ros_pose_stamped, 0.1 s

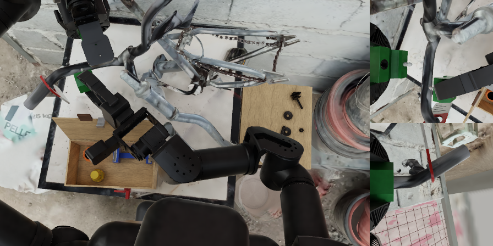R 400 291 322, 61 79 -8, 21 -6 98, 58. L 496 270 410, 16 23 -96, -45 89 13, 44. Camera 155 13 1051, 22 2 -98, 9 -100 0
right_pose: {position: {x: 0.3997, y: 0.2906, z: 0.3221}, orientation: {x: 0.308, y: 0.668, z: 0.660, w: 0.154}}
right_gripper: {position: 0.0580}
left_pose: {position: {x: 0.4961, y: 0.2695, z: 0.4104}, orientation: {x: -0.221, y: 0.965, z: 0.093, w: 0.104}}
left_gripper: {position: 0.0439}

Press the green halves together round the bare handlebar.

right_pose: {position: {x: 0.3996, y: 0.2904, z: 0.3223}, orientation: {x: 0.308, y: 0.668, z: 0.659, w: 0.155}}
right_gripper: {position: 0.0170}
left_pose: {position: {x: 0.5057, y: 0.3215, z: 0.3519}, orientation: {x: -0.243, y: 0.967, z: 0.063, w: 0.053}}
left_gripper: {position: 0.0000}
